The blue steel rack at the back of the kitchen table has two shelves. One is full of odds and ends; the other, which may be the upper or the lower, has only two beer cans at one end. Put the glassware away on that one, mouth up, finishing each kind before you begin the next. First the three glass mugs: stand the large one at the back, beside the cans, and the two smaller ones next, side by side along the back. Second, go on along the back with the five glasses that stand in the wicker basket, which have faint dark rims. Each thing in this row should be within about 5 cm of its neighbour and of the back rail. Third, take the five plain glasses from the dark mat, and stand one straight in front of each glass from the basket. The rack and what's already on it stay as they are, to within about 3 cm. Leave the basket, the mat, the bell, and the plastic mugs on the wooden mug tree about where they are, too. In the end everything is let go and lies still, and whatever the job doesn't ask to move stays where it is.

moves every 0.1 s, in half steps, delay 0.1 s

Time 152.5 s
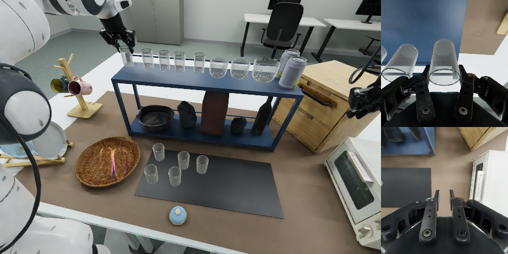C542 R623577346504597526599500485021e605539213 L433571447505592540599500487052e416544306

L518524527
L518522527
L518522527
L518522527
L515522523
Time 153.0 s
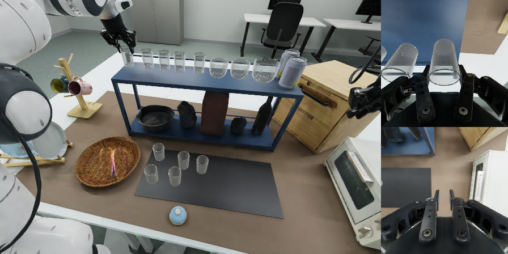C542 R623577346504597526599500485021e605539213 L434572448506591541599500486052e416544306

L509516514
L502506508
hold
L495498497
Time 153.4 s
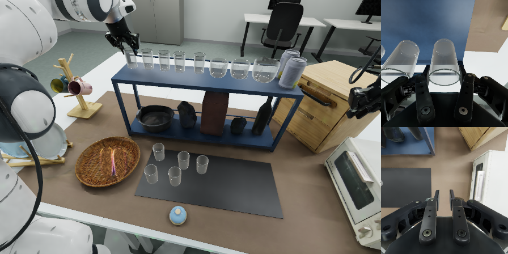C542 R623577346504597526599500485021e605539213 L436574451506591542599500485052e417545307

L495500497
L499500496
hold
L501500496
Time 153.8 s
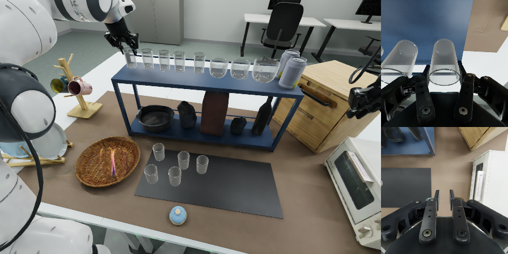C542 R623577346504597526599500485021e605539213 L435574451506591542599500486052e417545307

L501500496
L501500496
L501500496
L501500496
L499500496500500500514
L499500496500500500511
L500500498500500500511
L500500498500500500508
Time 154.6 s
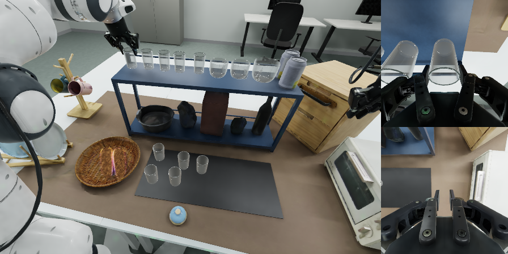C542 R623577346504597526599500485021e605539213 L435574450506591542599500486063e417544307

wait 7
L497492488
L496484472
L494476452
L493472438
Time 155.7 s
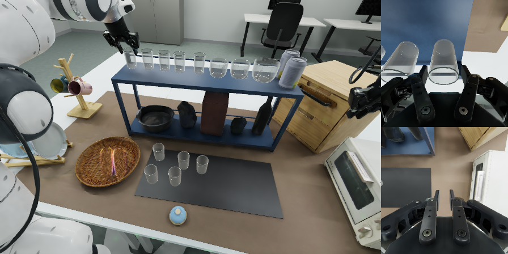C542 R623577346504597526599500485021e605539213 L435572448506590542599500486062e416543304

L497482419496498501500
L502496405492496502500
L513516397488494501500
L518532394486492501500
